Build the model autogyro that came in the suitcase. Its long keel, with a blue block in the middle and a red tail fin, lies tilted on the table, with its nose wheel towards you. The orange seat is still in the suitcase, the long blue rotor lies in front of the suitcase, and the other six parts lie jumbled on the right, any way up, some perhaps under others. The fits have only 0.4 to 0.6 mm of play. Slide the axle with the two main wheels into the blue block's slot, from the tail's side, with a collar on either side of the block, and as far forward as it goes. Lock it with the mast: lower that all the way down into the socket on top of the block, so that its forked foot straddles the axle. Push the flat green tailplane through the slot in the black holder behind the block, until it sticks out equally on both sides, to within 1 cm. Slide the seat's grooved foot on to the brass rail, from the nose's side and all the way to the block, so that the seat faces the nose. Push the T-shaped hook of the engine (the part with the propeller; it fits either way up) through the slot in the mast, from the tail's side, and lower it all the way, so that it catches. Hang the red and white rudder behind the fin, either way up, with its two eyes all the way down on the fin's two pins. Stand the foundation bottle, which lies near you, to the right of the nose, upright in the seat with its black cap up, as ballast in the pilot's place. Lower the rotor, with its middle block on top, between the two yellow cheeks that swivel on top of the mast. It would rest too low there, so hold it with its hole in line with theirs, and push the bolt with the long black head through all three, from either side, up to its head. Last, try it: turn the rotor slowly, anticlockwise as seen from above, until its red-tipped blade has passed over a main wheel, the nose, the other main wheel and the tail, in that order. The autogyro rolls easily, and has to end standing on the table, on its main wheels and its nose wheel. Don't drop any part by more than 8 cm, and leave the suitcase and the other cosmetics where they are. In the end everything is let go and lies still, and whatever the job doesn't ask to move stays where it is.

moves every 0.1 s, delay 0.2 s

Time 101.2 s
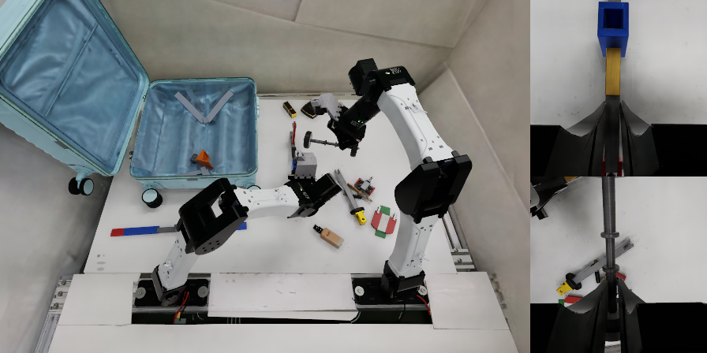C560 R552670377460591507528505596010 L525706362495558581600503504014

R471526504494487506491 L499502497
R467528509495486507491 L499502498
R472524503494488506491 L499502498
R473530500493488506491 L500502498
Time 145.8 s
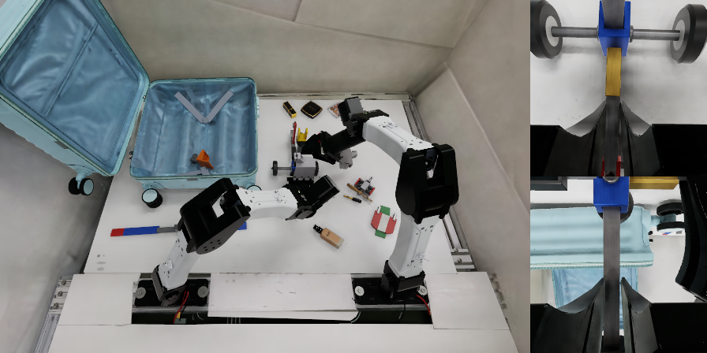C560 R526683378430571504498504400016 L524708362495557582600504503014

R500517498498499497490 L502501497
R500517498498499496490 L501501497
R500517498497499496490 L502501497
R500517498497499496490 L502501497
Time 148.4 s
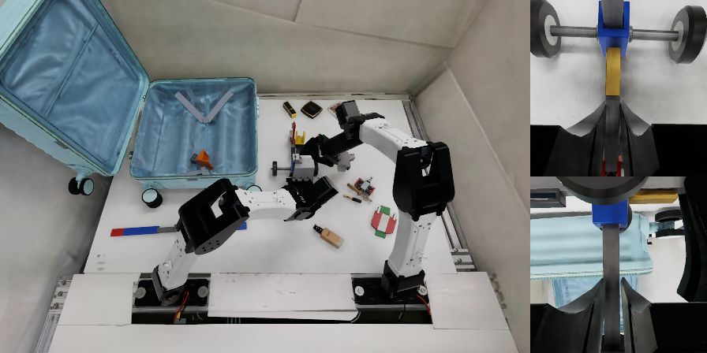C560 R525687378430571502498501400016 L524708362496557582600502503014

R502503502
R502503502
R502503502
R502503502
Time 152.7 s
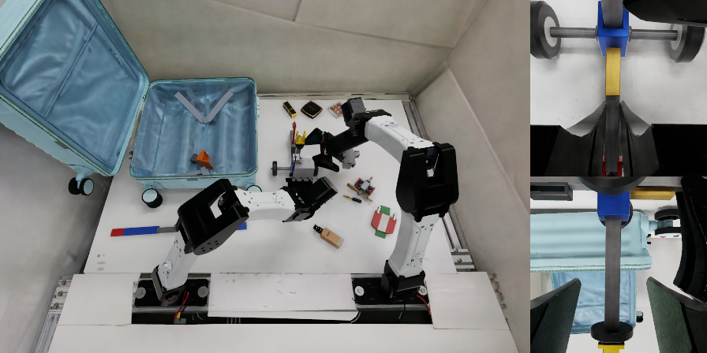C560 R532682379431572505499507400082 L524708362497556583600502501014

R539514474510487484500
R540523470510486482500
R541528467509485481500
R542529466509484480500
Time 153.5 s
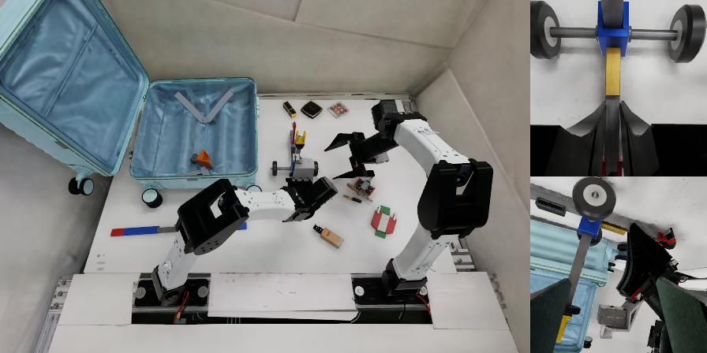C560 R552683367448585511525528407091 L524708362497556583600502501014

R532524471502485484500
R532522471501485484500
R534523468501484484500
R529522471499487486500
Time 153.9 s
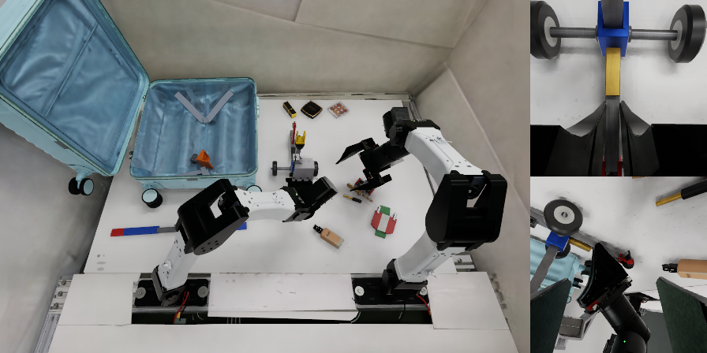C560 R563687359461591512545531416091 L524708362497556583600502501014

R533521469499486486500
R534521468498484484500
R528520471497487487500
R531519467497485486500
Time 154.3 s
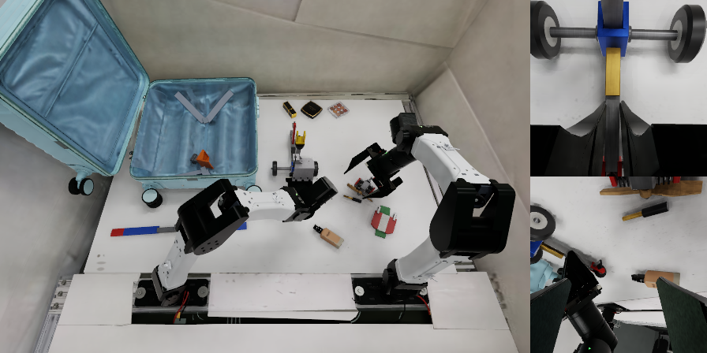C560 R570690353469594512557529423091 L524708362497556583600502501014

R533519465496483485500
R528519468496486487500
R529518468495486487500
R527517469494486488500
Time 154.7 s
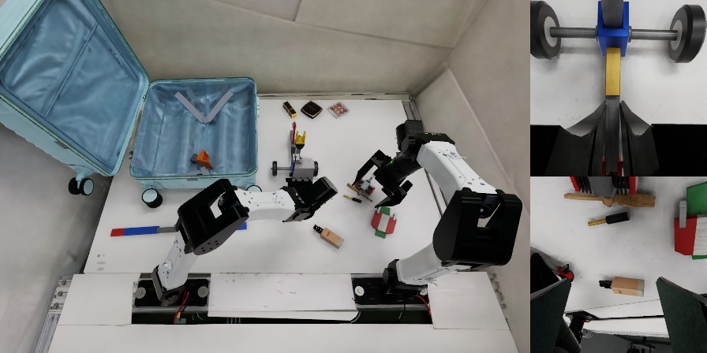C560 R577692346478597510570523433091 L524708362497556583600502501014

R528517468494486488500
R522515474494490490500
R519513476493491491500
R517512478493492492500
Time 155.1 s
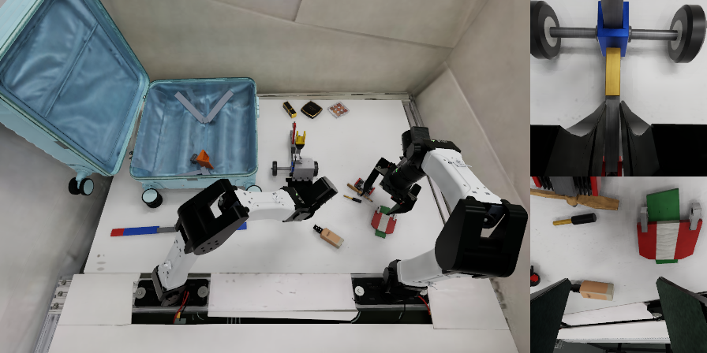C560 R584694339487599509581516443091 L524708362497556583600502501014

R516513478493493493500
R515513477493494493500
R514512479493494494500
R513511481493495494500
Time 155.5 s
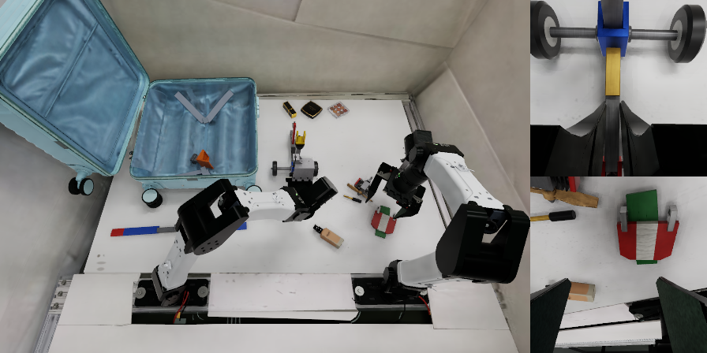C560 R587695336491599507585511449091 L524708362497556583600502501014

R513511481493495494500
R512512480493496494500
R510511482493497495500
R509510485494498496500
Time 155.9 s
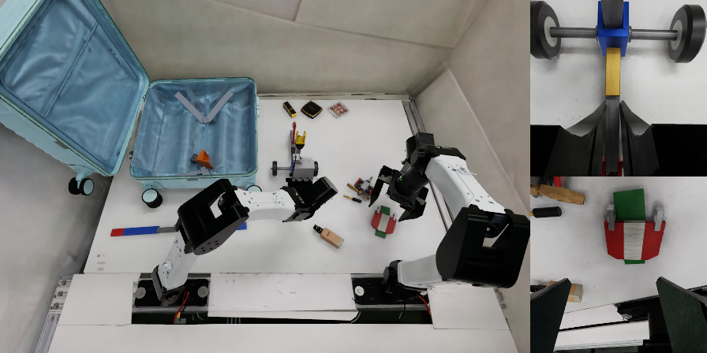C560 R589695334494600506588508454091 L524708362497556583600503501014

R507510488494499497500
R506510488494500497500
R505510488494501497500
R505510488493501498500
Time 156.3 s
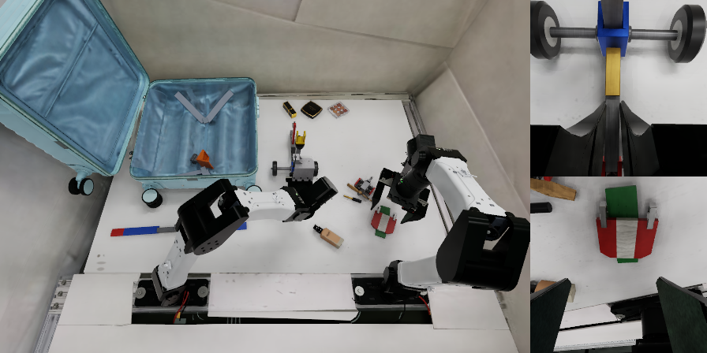C560 R590695333495600506589507455091 L524708362497556583600503501014

R504508490494501498500
R503505494496501499500
R502505497497500499500
R500504498
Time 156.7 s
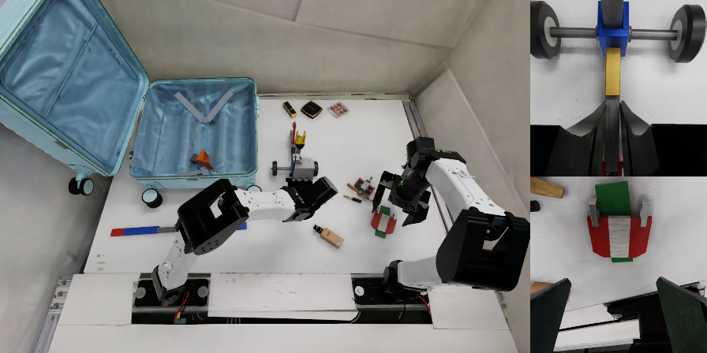C560 R591697331497600503589504455091 L524708362497556583600503501014

R500503499
hold
hold
hold
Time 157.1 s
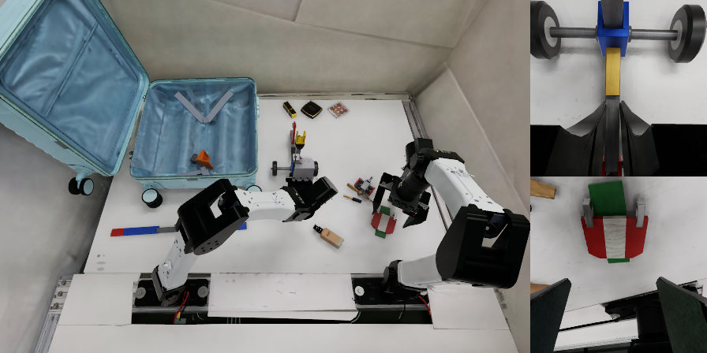C560 R592698330498600501589502455091 L524708362497556583600503501014

hold
R501511501
R502520502500501500500
R502524502
R503522506
R503518510503501499500
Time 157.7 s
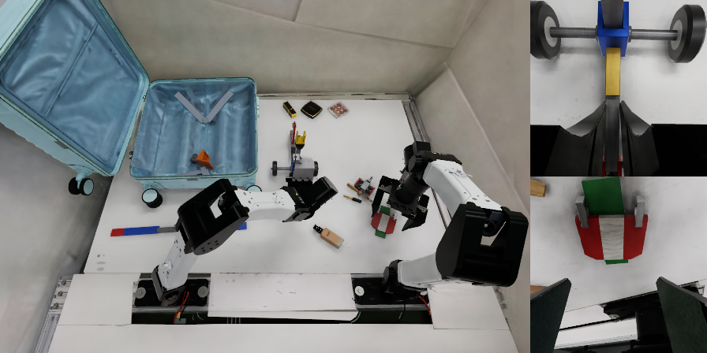C560 R591701328498600497589501454091 L524708362497556583600503501014

R503515510504501498500
R503513509503501498500
R502509507503501499500
R502508507503501499500
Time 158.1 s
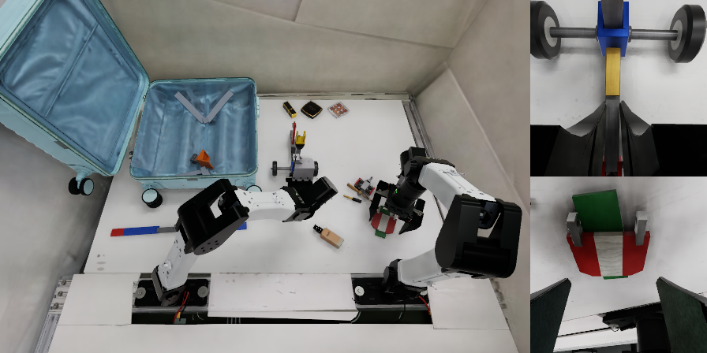C560 R592708328498600496589500454091 L524708362497556583600503501014

R502508506503501499500
R501510506
R501510505
R501507506
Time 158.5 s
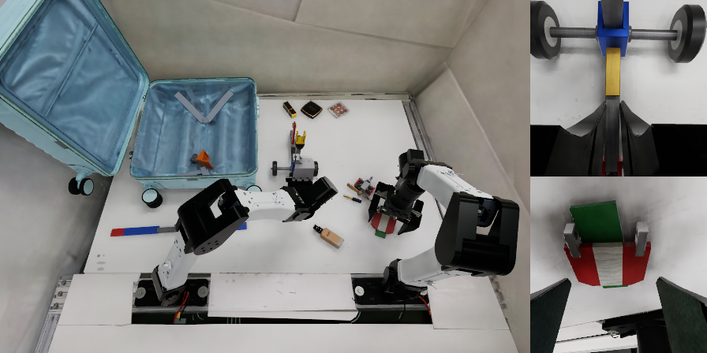C560 R592710329498600497589500454091 L524708362497556583600503501014

R501504506
R501501506
R501500505
R501500504
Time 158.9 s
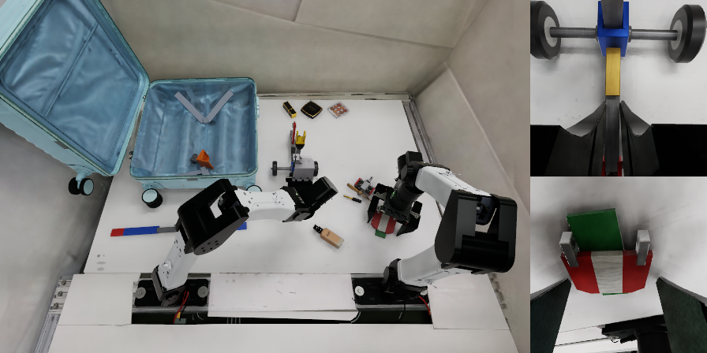C560 R592712329498600498589500454091 L524708362497556583600503501014

R501500504
R501500504
R501500503
hold
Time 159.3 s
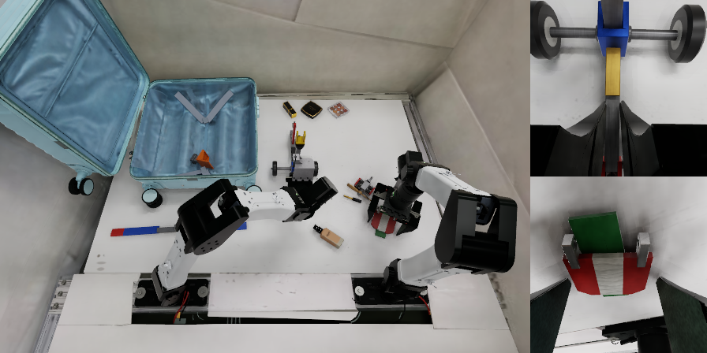C560 R592712330499600499589501454091 L524708362497556583600503501014

hold
hold
R499500500500500500460
R499500500500500500460
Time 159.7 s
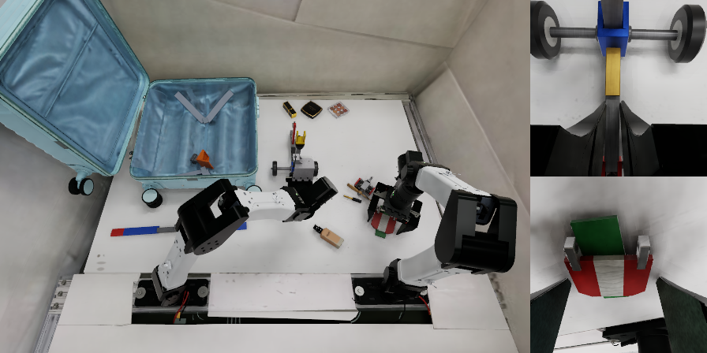C560 R592712330499600499589501454091 L524708362497556583600503501014

R500500500500500500460
R500500500500500500460
R500500500500500500460
R500500500500500500460
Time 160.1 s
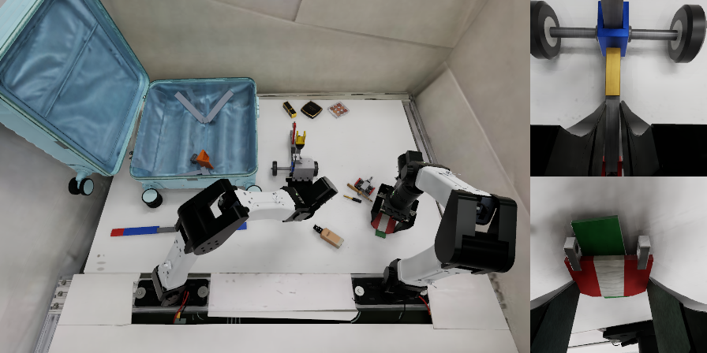C560 R592712330499600499589501454069 L524708362497556583600503501014

R500495500
R500491500
R500482500
R500474502
R500463503
R500456504
